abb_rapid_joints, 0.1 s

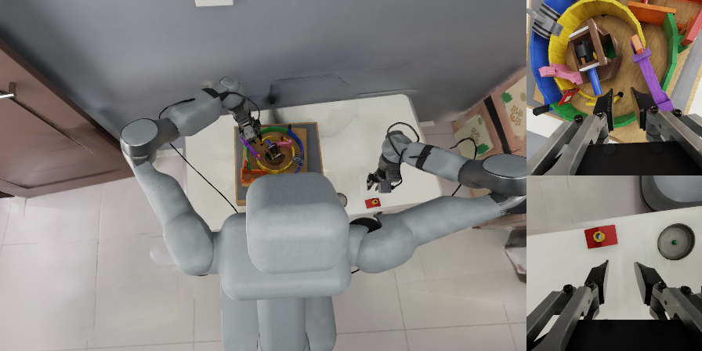R joints 74 23 -148 108 -41 46 -31, 255 -426 126, -18 0 -98, 5 100 -1, 34. L joints -25 -60 75 -76 -9 -34 65, 479 49 179, -18 -30 -94, -29 93 -24, 21. Camera -43 50 1316, 31 -1 -95, -5 -100 0
T_ROB_R: MoveAbsJ [73.8,22.9,-148.1,107.8,-40.5,46.4,-31.2], vmax, fine, tool0;
T_ROB_R: g_MoveTo 33.9;
T_ROB_L: MoveAbsJ [-24.7,-60.3,75.0,-76.0,-8.5,-33.5,65.3], vmax, fine, tool0;
T_ROB_L: g_MoveTo 20.6;

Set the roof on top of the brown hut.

T_ROB_R: MoveAbsJ [68.6,26.1,-149.9,104.5,-49.1,46.1,-20.6], vmax, fine, tool0;
T_ROB_R: g_MoveTo 34.9;
T_ROB_L: MoveAbsJ [-24.3,-60.5,74.8,-75.8,-8.0,-33.5,65.0], vmax, fine, tool0;
T_ROB_L: g_MoveTo 20.8;
